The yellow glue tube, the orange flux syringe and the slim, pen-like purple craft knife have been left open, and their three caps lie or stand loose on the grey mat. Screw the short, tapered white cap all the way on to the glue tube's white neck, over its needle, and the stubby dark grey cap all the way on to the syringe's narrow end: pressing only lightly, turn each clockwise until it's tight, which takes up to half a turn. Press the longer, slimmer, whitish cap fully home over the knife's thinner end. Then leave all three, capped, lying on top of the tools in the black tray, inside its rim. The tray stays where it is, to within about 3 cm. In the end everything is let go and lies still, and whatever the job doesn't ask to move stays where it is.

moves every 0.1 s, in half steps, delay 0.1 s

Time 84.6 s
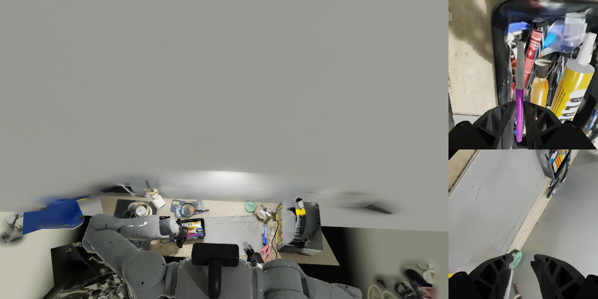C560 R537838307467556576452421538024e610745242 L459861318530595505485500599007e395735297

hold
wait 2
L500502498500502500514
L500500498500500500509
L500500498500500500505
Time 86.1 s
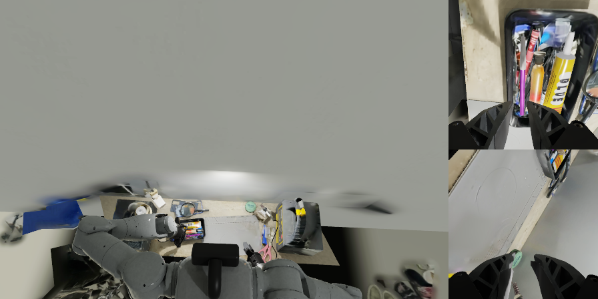C560 R537838307467556576452421538024e610745242 L458848318530595504485500599015e390727293

L507438505
L505478506
L500498502
hold
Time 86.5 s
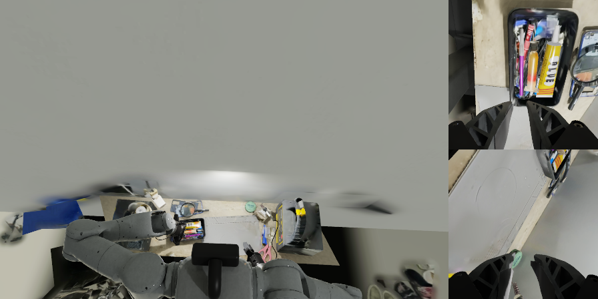C560 R537838307467556576452421538024e610745242 L459838318530595505486500599015e386722289

hold
hold
hold
hold
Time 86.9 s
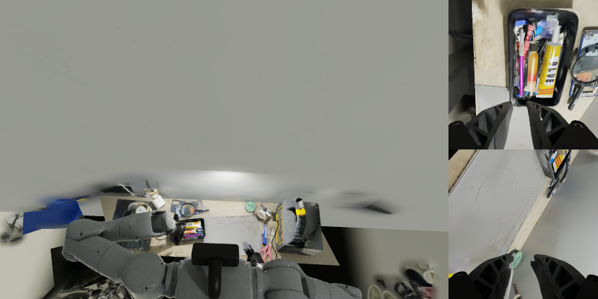C560 R537838307467556576452421538024e610745242 L458838318530595505486500599015e386722289

hold
hold
hold
hold
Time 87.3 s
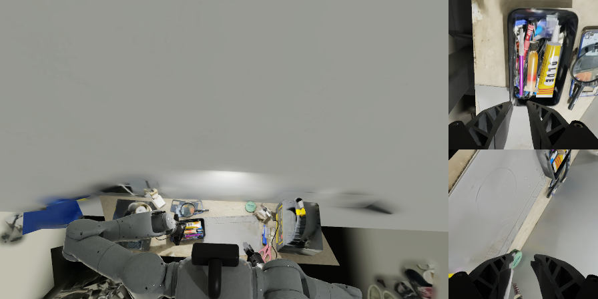C560 R537838307467556576452421538024e610745242 L459838318530595505486500599015e386722289

hold
hold
hold
hold
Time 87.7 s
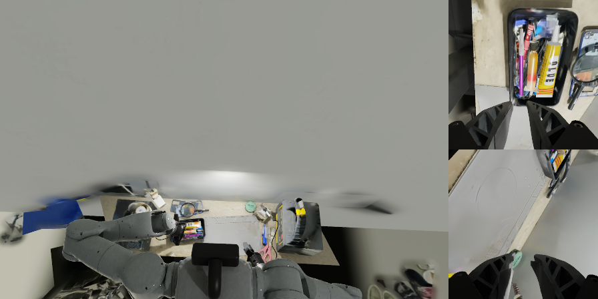C560 R537838307467556576452421538024e610745242 L459838318530595505486500599015e386722289

done
